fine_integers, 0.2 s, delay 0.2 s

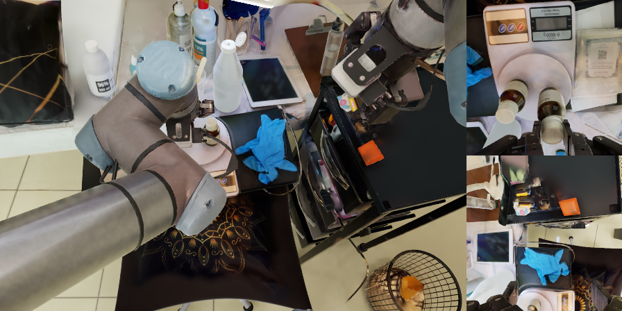R 401 -237 360, 25 5 -97, -97 -7 -25, 87. L 514 47 162, 43 0 -90, 0 100 0, 29. Camera 73 -1 752, 49 -8 -87, -9 -100 4
40051,-23715,36037,-21415,19920,-2242,8723,51425,4678,16238,24,26988,1,2871

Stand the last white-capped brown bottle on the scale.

40040,-23712,36024,-21414,19922,-2239,8760,51218,4744,16021,-16,26987,27,1856
